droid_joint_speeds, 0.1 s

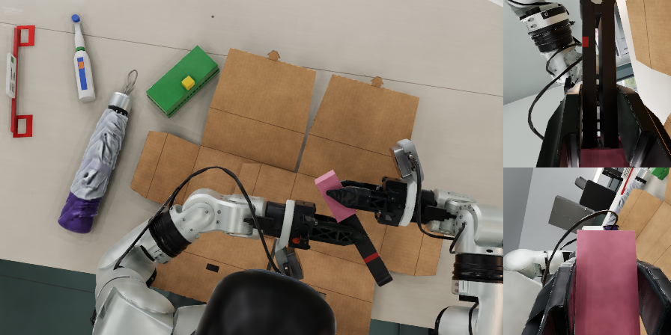R joints -50 -43 25 20 71 70 70, 250 -38 128, -15 99 0, 37 6 -93, 37. L joints -23 26 -28 -17 80 -42 3, 205 -85 108, 15 -99 0, 36 5 -93, 23. Camera 77 26 922, 21 7 -98, 33 -95 0

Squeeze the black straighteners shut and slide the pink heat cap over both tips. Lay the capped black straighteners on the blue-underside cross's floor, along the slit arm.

[0.00, -0.01, 0.00, 0.00, 0.00, 0.00, 0.01, 1.00, 0.00, 0.00, 0.00, 0.00, 0.00, 0.00, 0.00, 0.93]
